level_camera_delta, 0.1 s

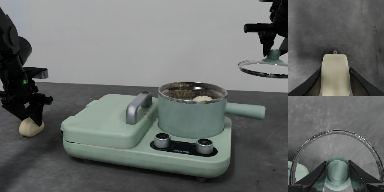R 306 115 704, 2 77 64, 100 0 -4, 30. L -296 303 733, 12 95 30, 93 0 -37, 34. Camera 337, 0 30 95, 100 0 0

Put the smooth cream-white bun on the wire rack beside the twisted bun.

R500500500500500500470 L500500500500500500483
